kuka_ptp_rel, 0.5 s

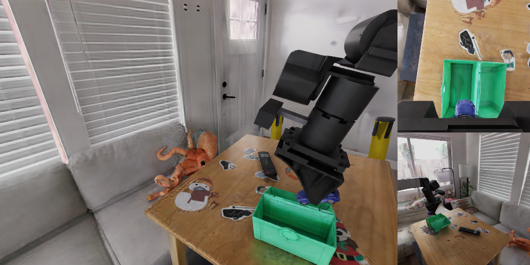R joints 25 129 128 -70 2 7, 426 195 119, 30 10 -95, 30 -95 -1, 29. Camera 355 521 358, 71 -61 -36, -67 -74 -8

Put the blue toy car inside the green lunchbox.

PTP_REL {A1 -0.01, A2 0.88, A3 1.33, A4 -1.07, A5 0.09, A6 -0.05}
GRIP(17.7)
